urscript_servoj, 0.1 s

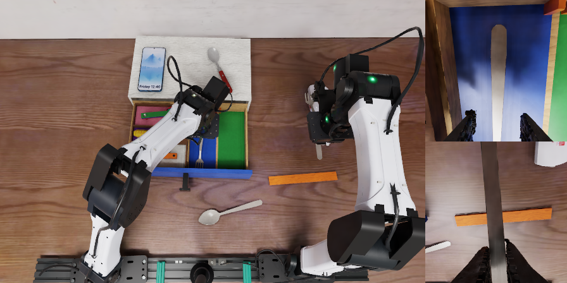R joints -7 100 95 -84 -1 -9, 314 -293 192, 0 0 -100, 2 -100 0, 11. L joints -35 127 100 -56 -4 -30, 389 3 50, 17 -1 -99, -7 -100 0, 32. Camera 75 -21 866, 32 -1 -95, -1 -100 1
servoj([-0.1304, 1.7384, 1.6611, -1.4738, -0.0141, -0.1627]) # right
rq_move(225) # right
servoj([-0.6191, 2.2110, 1.7524, -0.9725, -0.0656, -0.5277]) # left
rq_move(166) # left

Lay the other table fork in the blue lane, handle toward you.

rq_move(255) # right
servoj([-0.6148, 2.2336, 1.7018, -0.9091, -0.0594, -0.5181]) # left
rq_move(168) # left
